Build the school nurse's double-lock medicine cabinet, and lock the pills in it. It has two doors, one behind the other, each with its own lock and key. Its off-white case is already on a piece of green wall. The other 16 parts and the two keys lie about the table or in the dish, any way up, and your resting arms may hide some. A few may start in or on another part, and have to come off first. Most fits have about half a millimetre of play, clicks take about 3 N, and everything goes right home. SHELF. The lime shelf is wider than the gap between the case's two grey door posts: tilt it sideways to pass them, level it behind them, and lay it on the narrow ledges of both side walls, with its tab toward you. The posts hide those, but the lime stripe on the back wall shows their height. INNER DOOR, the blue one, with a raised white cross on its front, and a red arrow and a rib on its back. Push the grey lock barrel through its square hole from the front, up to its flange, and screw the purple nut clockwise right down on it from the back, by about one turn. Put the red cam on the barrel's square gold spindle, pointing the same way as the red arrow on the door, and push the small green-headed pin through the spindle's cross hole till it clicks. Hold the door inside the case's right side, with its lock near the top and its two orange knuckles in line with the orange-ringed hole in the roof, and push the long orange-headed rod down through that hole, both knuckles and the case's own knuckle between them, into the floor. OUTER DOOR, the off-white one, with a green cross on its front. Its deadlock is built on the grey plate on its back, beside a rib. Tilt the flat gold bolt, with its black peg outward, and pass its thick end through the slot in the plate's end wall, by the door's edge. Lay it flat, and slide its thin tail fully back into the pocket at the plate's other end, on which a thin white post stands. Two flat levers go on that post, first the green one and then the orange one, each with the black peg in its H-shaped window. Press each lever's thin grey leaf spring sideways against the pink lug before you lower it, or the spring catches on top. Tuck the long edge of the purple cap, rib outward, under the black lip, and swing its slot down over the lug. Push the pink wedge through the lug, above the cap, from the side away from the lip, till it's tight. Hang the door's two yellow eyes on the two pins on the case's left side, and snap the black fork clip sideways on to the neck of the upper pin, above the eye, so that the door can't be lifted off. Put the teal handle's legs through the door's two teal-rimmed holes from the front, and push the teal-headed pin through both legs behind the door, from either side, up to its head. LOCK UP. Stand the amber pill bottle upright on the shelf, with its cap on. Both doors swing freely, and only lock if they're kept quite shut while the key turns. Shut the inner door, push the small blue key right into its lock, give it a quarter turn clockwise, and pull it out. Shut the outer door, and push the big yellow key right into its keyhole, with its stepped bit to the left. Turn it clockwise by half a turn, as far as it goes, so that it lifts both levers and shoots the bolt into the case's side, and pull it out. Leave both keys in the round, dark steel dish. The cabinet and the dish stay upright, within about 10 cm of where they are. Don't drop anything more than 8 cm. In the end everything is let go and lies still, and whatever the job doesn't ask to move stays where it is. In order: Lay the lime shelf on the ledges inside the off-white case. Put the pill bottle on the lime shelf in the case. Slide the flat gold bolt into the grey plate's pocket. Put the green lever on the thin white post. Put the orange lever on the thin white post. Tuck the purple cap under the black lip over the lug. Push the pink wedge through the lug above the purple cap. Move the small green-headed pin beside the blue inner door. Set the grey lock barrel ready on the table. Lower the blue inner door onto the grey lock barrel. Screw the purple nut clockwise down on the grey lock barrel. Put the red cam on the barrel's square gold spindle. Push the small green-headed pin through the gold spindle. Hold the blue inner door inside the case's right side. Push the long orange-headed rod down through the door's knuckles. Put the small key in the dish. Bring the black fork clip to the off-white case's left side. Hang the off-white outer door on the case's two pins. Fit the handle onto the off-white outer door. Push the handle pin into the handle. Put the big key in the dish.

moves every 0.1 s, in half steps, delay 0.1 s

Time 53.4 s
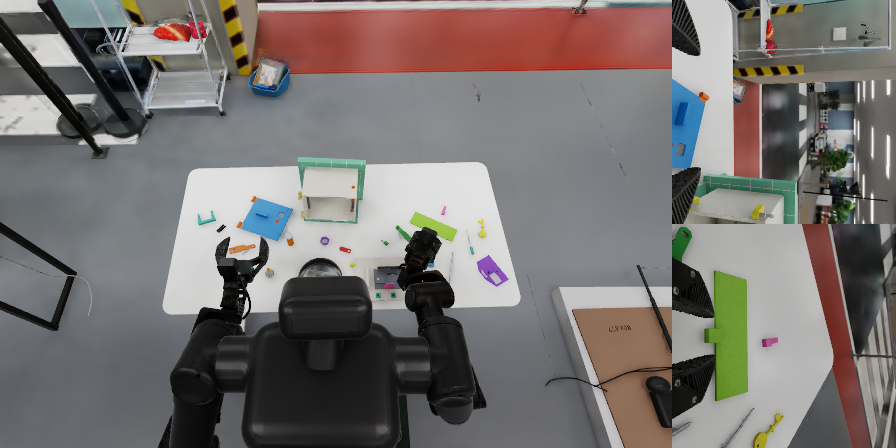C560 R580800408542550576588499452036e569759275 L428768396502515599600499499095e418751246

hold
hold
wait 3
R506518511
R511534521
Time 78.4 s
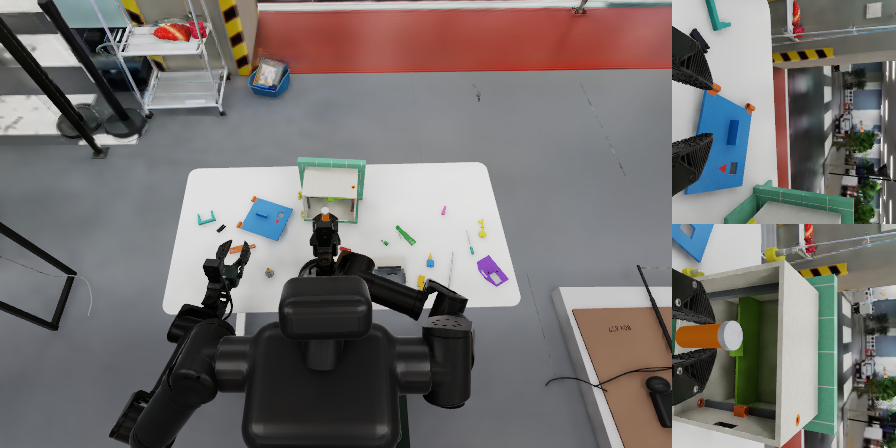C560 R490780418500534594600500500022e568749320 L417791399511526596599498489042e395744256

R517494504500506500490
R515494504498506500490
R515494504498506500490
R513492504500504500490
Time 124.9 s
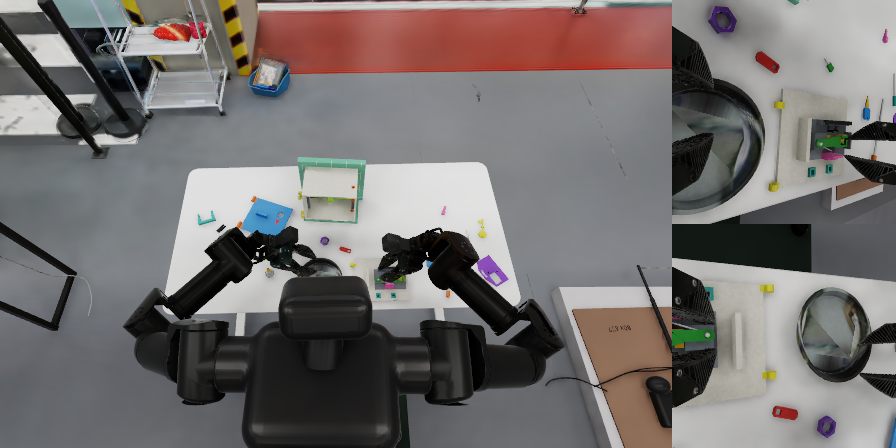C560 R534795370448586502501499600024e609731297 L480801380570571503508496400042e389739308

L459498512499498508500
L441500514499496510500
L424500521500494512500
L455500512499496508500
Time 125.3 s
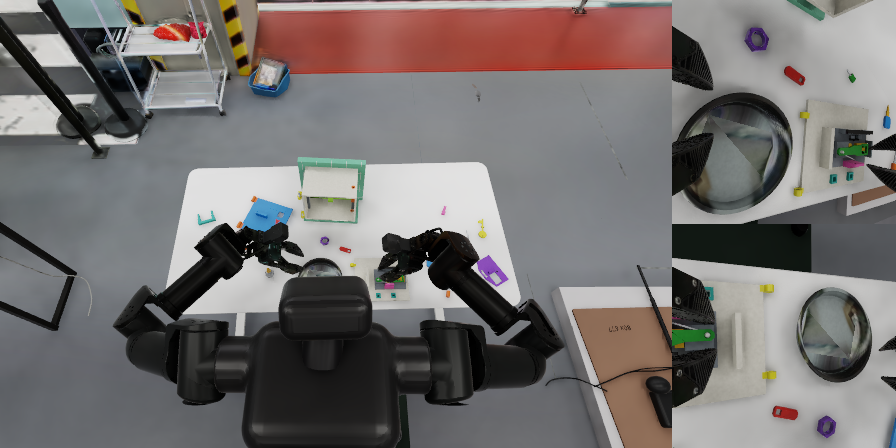C560 R534795370448586502501499600024e609731297 L470801383565576504510496401042e385735308

L457500512499498508500
L441498514499498510500
L424500521500496514500
L455500512499496508500
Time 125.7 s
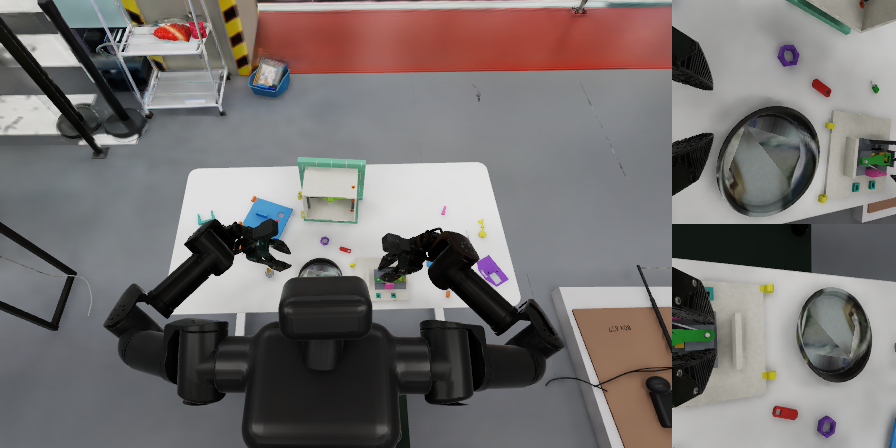C560 R534795370448586502501499600024e609731297 L458801385560580504512496401042e381731308

L457500512499496508500
L439500515499496510500
L422500521500496514500
L455500512499498508500
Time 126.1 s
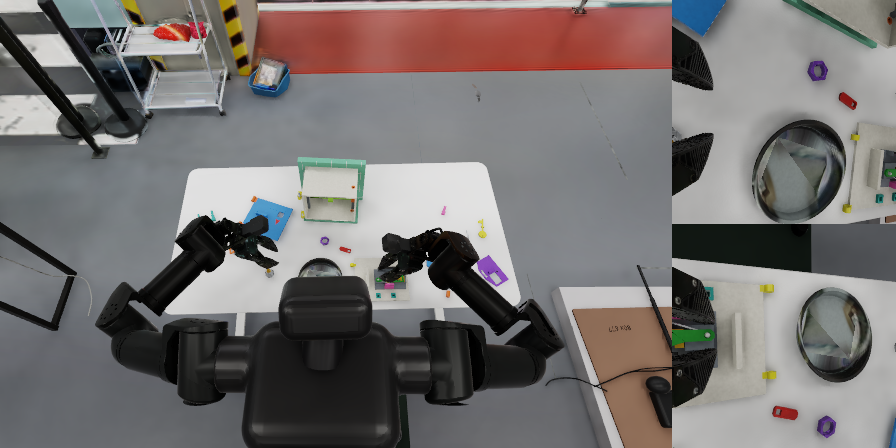C560 R534795370448586502501499600024e609731297 L447801388554584505515496401042e379728308

L457500512499498508500
L441502512498496512500
L424500519500494514500
L457500510499498508500
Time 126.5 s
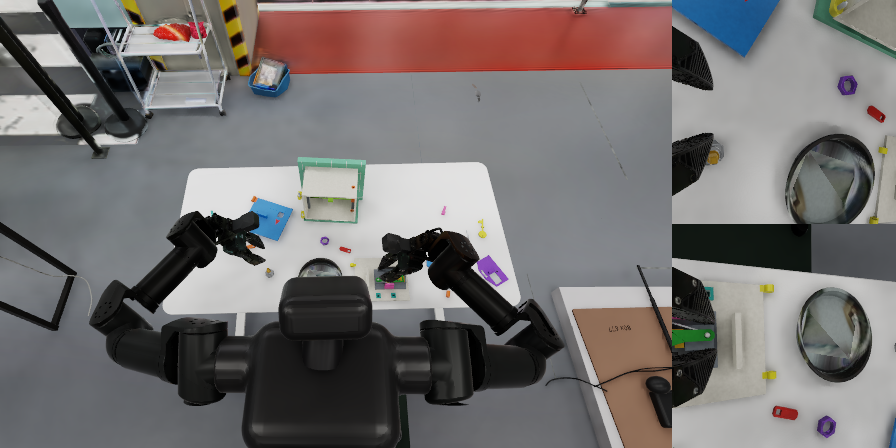C560 R534795370448586502501499600024e609731297 L436800390547588505517496402042e377725308

L455500510499498508500e500498500
L441500514499496510500
L428500518498494512500
L455500512499498508500
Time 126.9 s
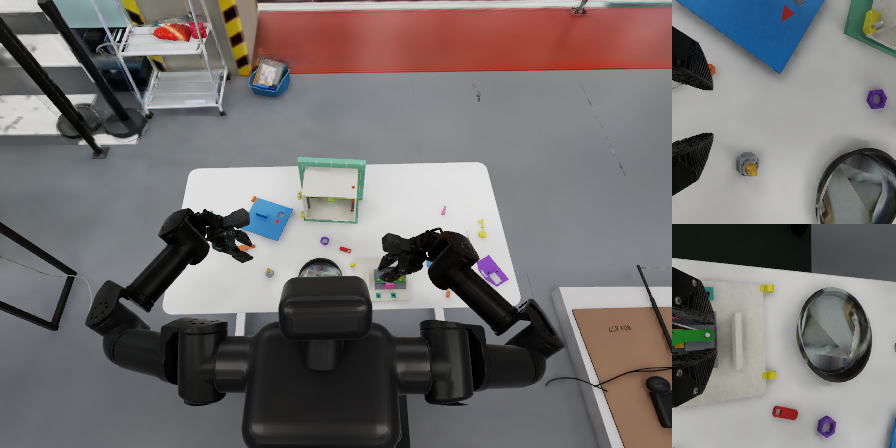C560 R534795370448586502501499600024e609731297 L425800392541591505519497402042e376723308

L455500512499498508500
L439502513497496510500
L430500516500494512500
L455500510501496508500
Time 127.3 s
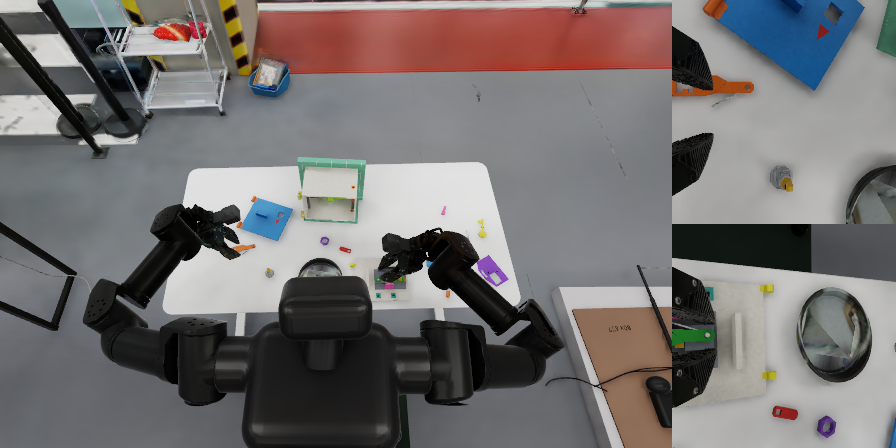C560 R534795370448586502501499600024e609731297 L414800395534594505522497402042e375721309

L465500507499498506500
L465500509499500506500
L465500511499498506500
L473502506499498506500
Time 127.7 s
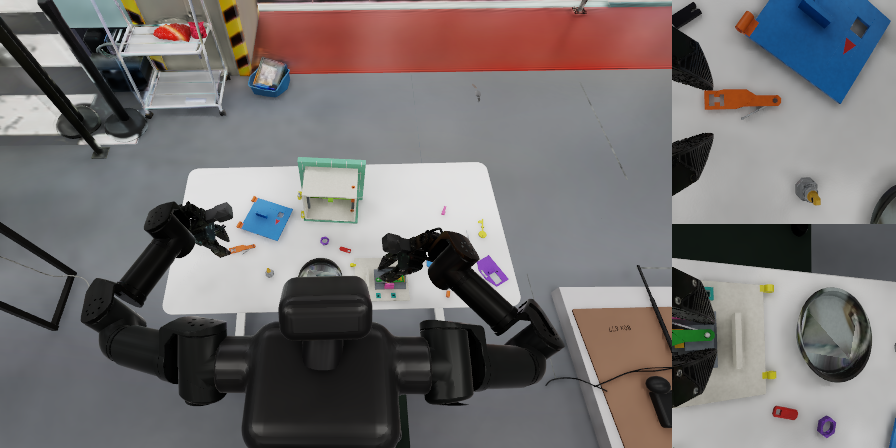C560 R534795370448586502501499600024e609731297 L406800396530595505523498403042e375720310

L478502505
L482500504500498502500
L482500504501498504500
L482500504
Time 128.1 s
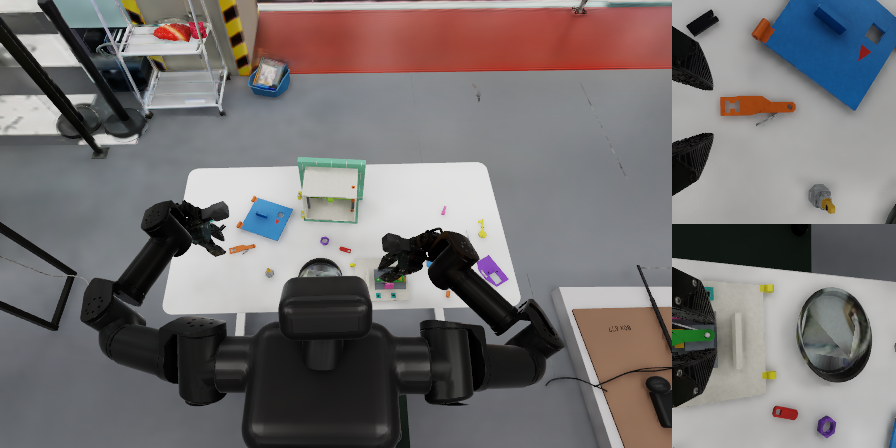C560 R534795370448586502501499600024e609731297 L402800397527596505524498403042e375719311

L484500504499498504500
L482500504
L492500503
hold
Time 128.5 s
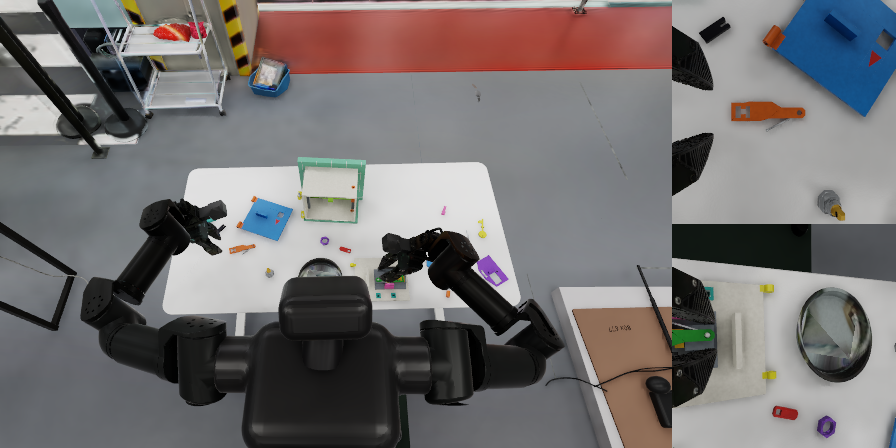C560 R534795370448586502501499600024e609731297 L399800398525597505525498403042e375719311

hold
hold
L512520502
L521536503
L527542502
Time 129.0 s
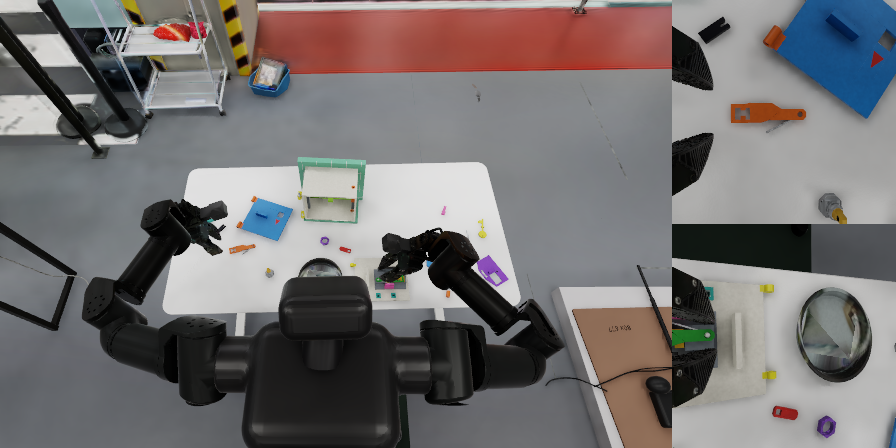C560 R534795370448586502501499600024e609731297 L400802398525597505525498403042e376720312

L516534502
L512522502
L510518503
L508516503
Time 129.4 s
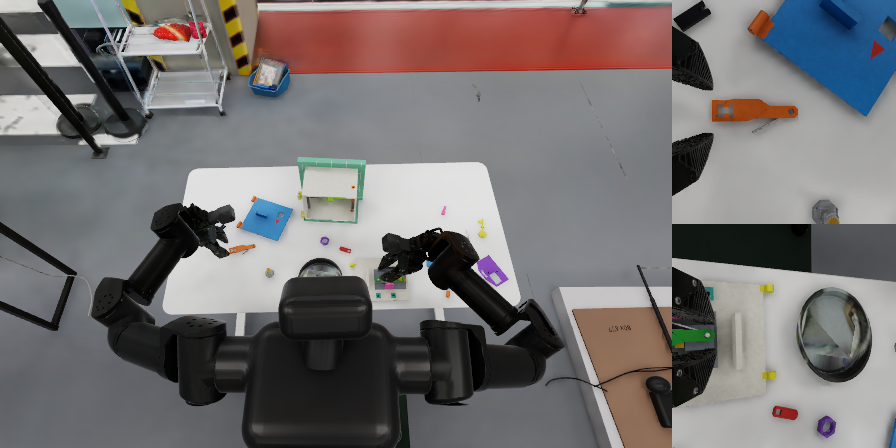C560 R534795370448586502501499600024e609731297 L403808399525597504524498403042e378723313

L508516501
L506514501
L508516501
L508516503
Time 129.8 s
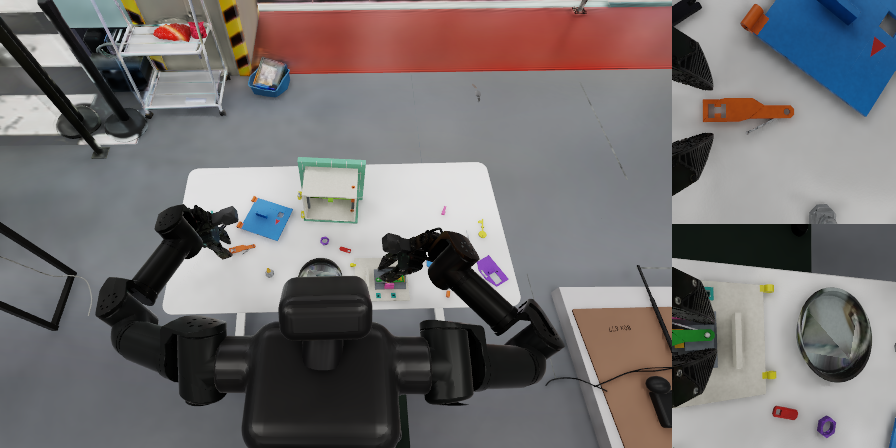C560 R534795370448586502501499600024e609731297 L405811399525597505525498403042e379724314

L506512501
L504506501
hold
hold
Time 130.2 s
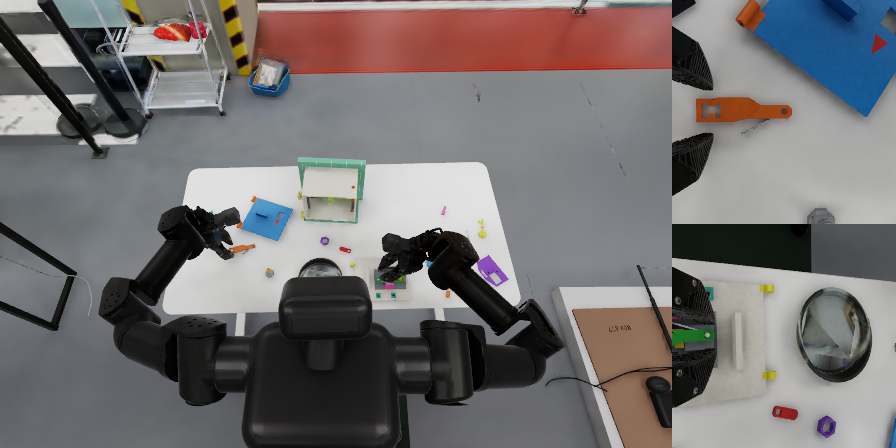C560 R534795370448586502501499600024e609731297 L406813399525597504525498403042e380725314

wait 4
L500500500500500500460
L500500500500500500460
L500500500500500500469
L499502496500500500479
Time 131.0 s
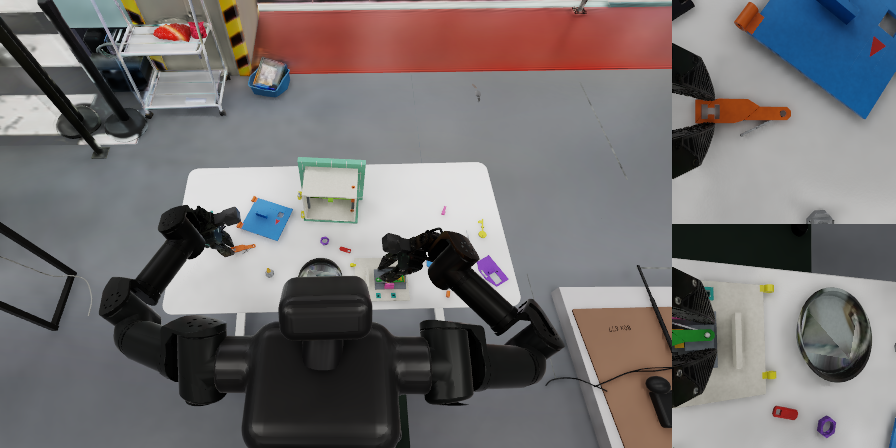C560 R534795370448586502501499600024e609731297 L406812400525597505525499403022e380725314

L499502496500500500479
L500502498498500500479
hold
hold
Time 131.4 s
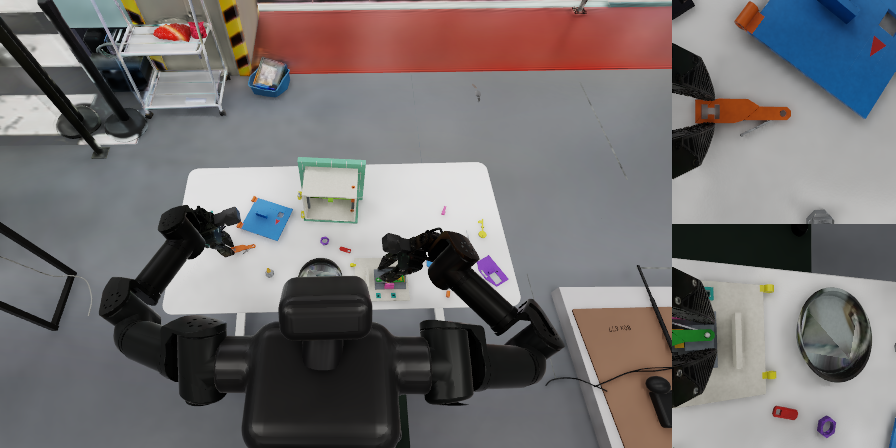C560 R534795370448586502501499600024e609731297 L406812400525597505525498403022e380725314

hold
hold
R488490504516492500506 L500472498
R479478507531486502506 L500444498
R472472502535482503500 L511428505503500494490
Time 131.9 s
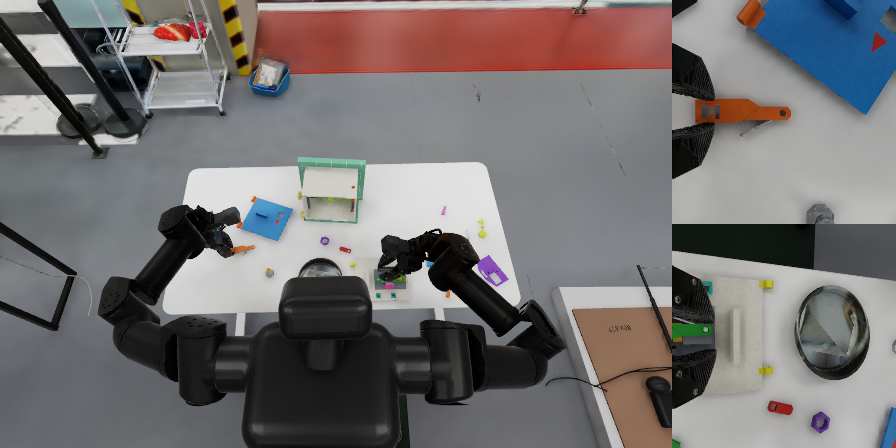C560 R533794371448585507497490599027e610730295 L406810398525597503525497403022e380724314

R474474504535482501500 L521428507504500487490
R474474502533482502500 L526446498501502482490
R474474502533484503500 L528460496501502480490
R474474504535484503500 L527468494501500480490
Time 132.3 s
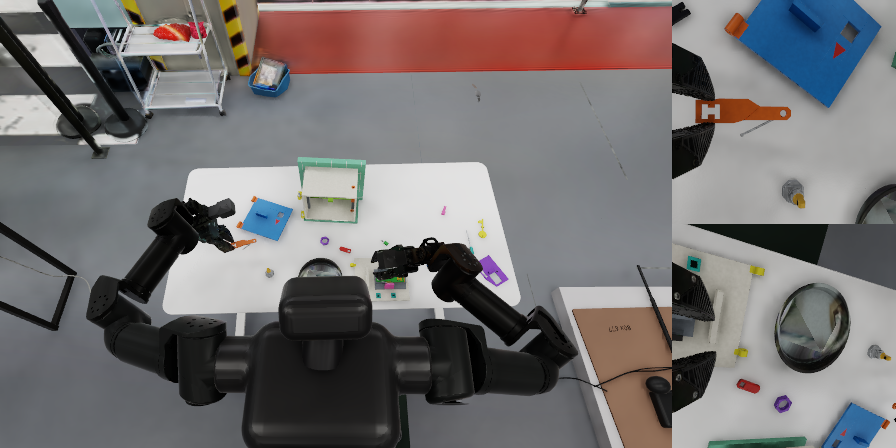C560 R527788373445581522485465593029e613727290 L410799398534594503524495403022e376721312

R474474502535482501500 L530468496501500480490
R474474502533482502500 L530468496503500479490
R474474504533482503500 L530468496503500479490
R476474503535484503500 L528468496501500480490
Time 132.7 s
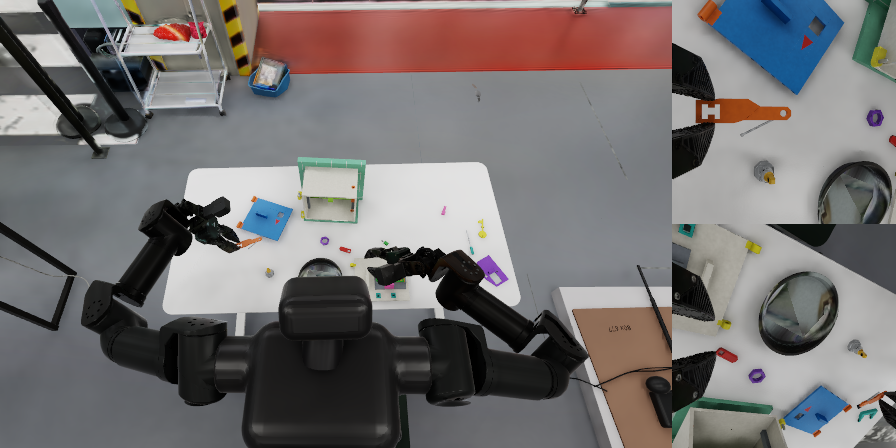C560 R522782374440572535476442578029e616723287 L417794395548587503523490403022e375720309

R476476501535484501500 L530466496501500480490
R474476500533482502500 L527466494501500480490
R474476502533482503500 L527468494501500480490
R476478503533484502500 L528468496501500480490
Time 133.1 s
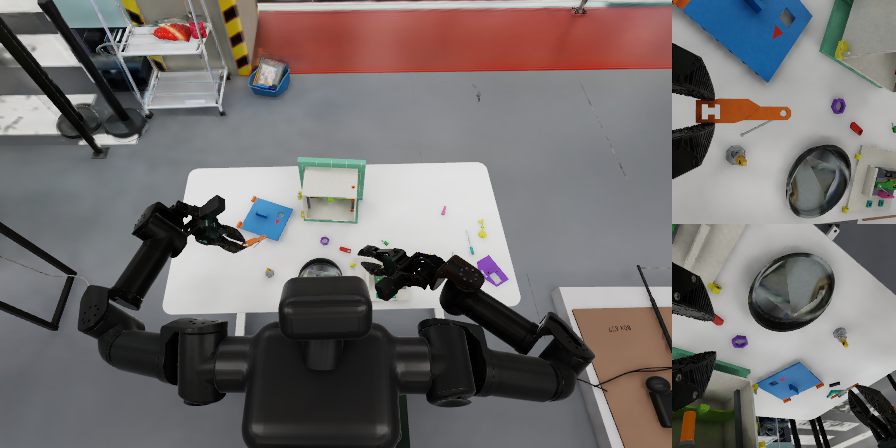C560 R516776376434560544468424556029e617720285 L423789393561579502522486403022e374721307

R478480503533484502500 L528468496503500479490
R476476503533484503500 L527468494503500479490
R478480505533484502500e493514495 L527468494501500480490
R476478503533484502500e492518497 L528466496501500480490
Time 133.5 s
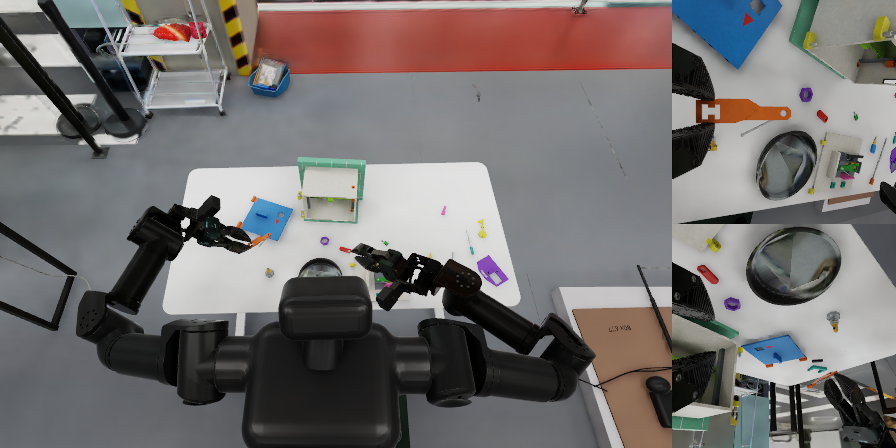C560 R511770377427547550464412531029e617720285 L430783391572569502519483403022e374721305

R477476507533484502500 L529466494501500480490
R477476507535484501500 L529468494501500480490
R475476508535484503500 L531468494501500480490
R475476506533484503500 L531468494501500478490
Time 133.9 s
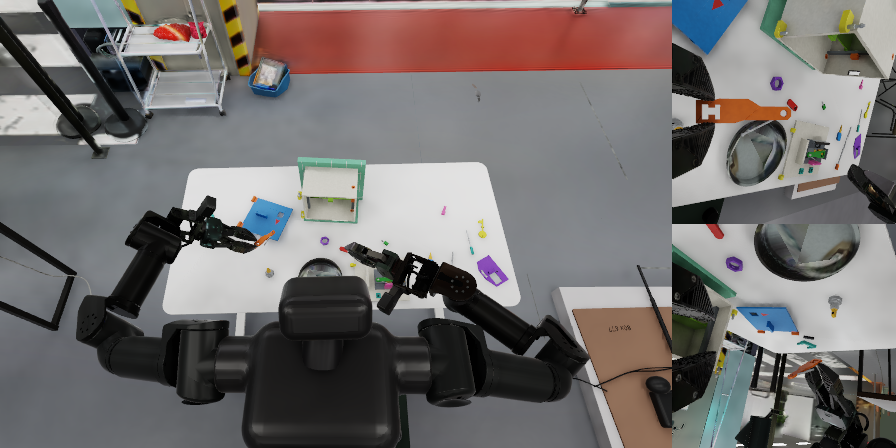C560 R506764378420533551463407502029e616723285 L436778389582557502517479404022e374723303

R477476507533484502500 L529468494503500477490
R477476507533484502500 L527468494501500480490
R475476508535484503500 L527468494501500480490
R475476506535484503500 L531466494503500479490e511522488
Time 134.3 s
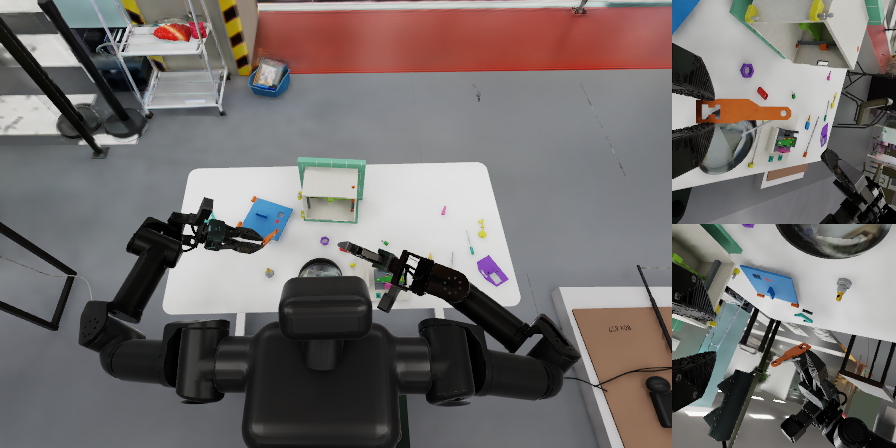C560 R501758379414518547467409474029e613727288 L442773387590544502514477404022e375725301

R477476505533484502500 L531468492501500480490
R477474507533484502500 L531466492501500478490
R475474508533484503500 L529466494503500477490
R475476508533484503500 L529468492501500480490
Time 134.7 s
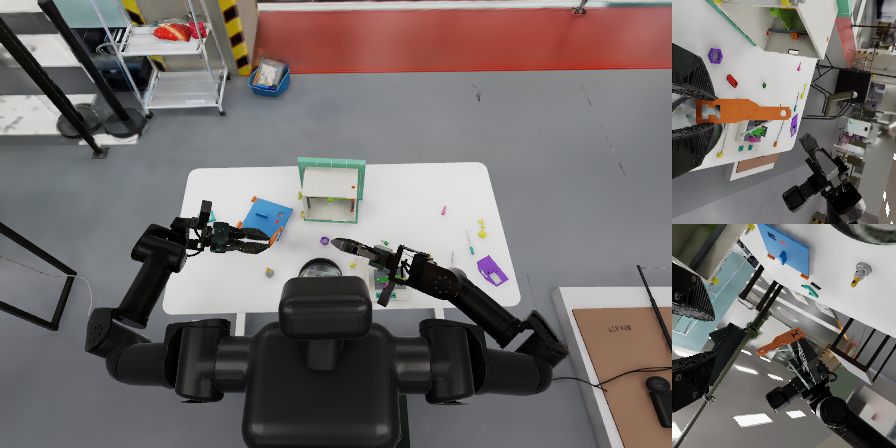C560 R495752380408506539473419448029e610731291 L449767385595530502510475404022e377729299

R475476508535484501500 L529466492501500480490
R475476508535484501500 L529466494503500479490
R475474510535484503500 L529468494503500477490
R475474510533484503500 L529466492501500478490
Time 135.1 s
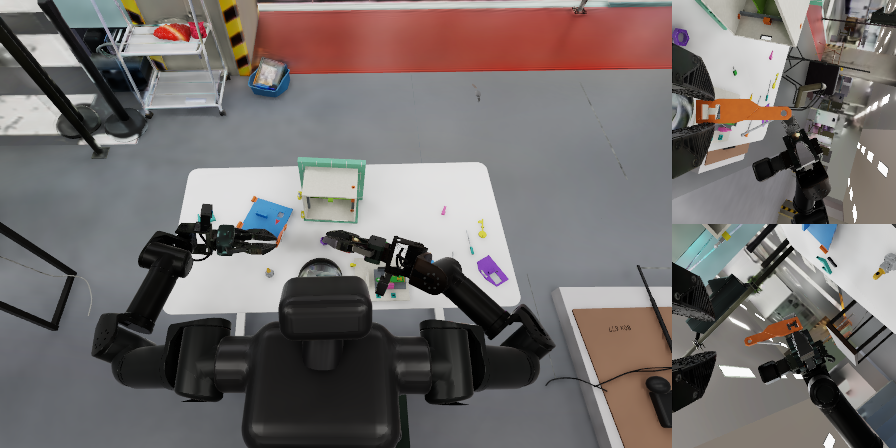C560 R490747381404495527482435426029e605736297 L455762382599515502506473404022e379733297

R475474510533484503500 L527468492501500480490
R475474508535484503500 L527466492501500480490
R475476508535486501500 L529466492501500478490
R475476510535486501500 L529466492503498479490
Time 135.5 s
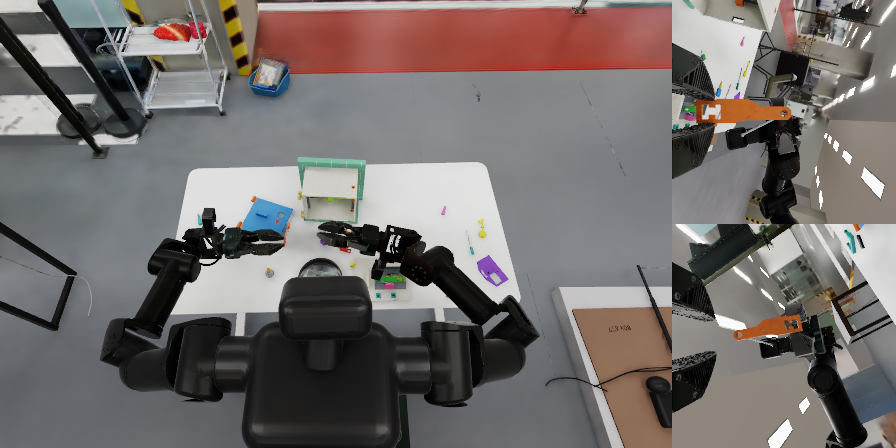C560 R485741382402488513494456410029e599739304 L461757380600500502502471404022e382737295

R475474510535484503500 L529466492503498479490
R485486506518490501500 L516478498502500488490
R497498505 L504490501
L497492505
